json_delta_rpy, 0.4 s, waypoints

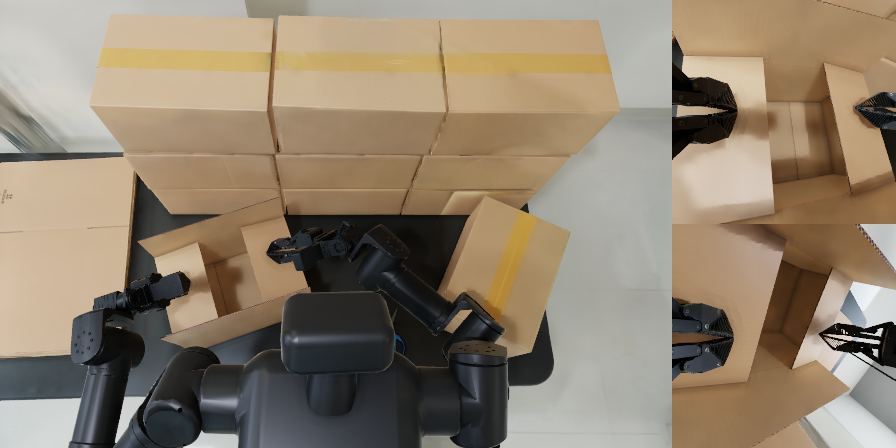R 367 155 223, 6 80 -60, 83 30 47, 0. L 286 370 221, 41 -29 -87, -89 -32 -31, 0. Camera -10 5 1444, 35 -2 -94, 0 -100 2

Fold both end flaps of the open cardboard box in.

{"right": {"position": {"x": -2.8, "y": -5.6, "z": -6.6}, "rotation": {"roll": -0.1, "pitch": 0.5, "yaw": 0.1}}, "left": {"position": {"x": 4.8, "y": 3.9, "z": -4.9}, "rotation": {"roll": -0.4, "pitch": 0.5, "yaw": -0.1}}}
